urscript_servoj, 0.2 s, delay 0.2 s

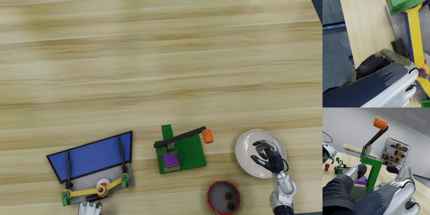R joints -11 -54 28 35 78 -57 39, 289 -237 221, 17 95 27, 91 -26 32, 28, tips 12 74 136, 13 115 135, -1 78 86, -15 79 84, -29 84 78. L joints 56 103 -20 -37 19 39 41, 143 291 62, 8 16 -98, 99 -14 6, 36, tips -7 75 134, -10 125 133, 4 82 83, 18 84 81, 32 88 73. Camera 71 45 1030, 43 0 -90, -5 -100 -2
servoj([-0.1920, -0.9485, 0.4953, 0.6028, 1.3549, -0.9898, 0.6874]) # right
rq_move(176) # right
set_thumb([0.012, 0.074, 0.136]) # right
set_index([0.013, 0.115, 0.135]) # right
set_middle([-0.001, 0.078, 0.086]) # right
set_ring([-0.015, 0.079, 0.084]) # right
set_little([-0.029, 0.084, 0.078]) # right
servoj([0.9782, 1.7952, -0.3578, -0.6466, 0.3360, 0.6883, 0.7178]) # left
rq_move(154) # left
set_thumb([-0.007, 0.075, 0.134]) # left
set_index([-0.010, 0.125, 0.133]) # left
set_middle([0.004, 0.082, 0.083]) # left
set_ring([0.018, 0.084, 0.081]) # left
set_little([0.032, 0.088, 0.073]) # left

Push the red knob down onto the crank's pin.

rq_move(173) # right
servoj([0.8762, 1.6715, -0.4214, -0.5987, 0.4780, 0.6599, 0.5999]) # left
rq_move(143) # left
set_thumb([-0.007, 0.076, 0.134]) # left
set_index([-0.009, 0.124, 0.133]) # left
